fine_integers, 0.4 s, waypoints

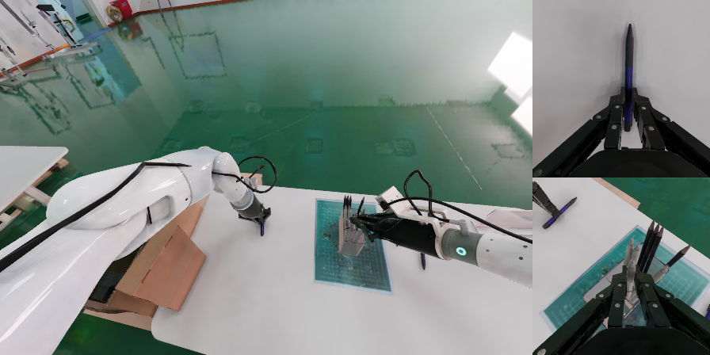R 565 -94 125, 47 59 -65, 75 -66 -5, 10. L 557 220 18, 24 -4 -97, 27 -96 10, 9. Camera 215 21 707, 61 26 -75, 25 -96 -12
56452,-9444,12478,-23384,-10275,-10367,999,55735,21980,1767,30168,4315,3577,948

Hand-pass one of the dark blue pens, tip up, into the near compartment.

55965,-10028,13232,-23296,-10161,-10485,2232,55624,21850,2594,30074,4387,3559,0
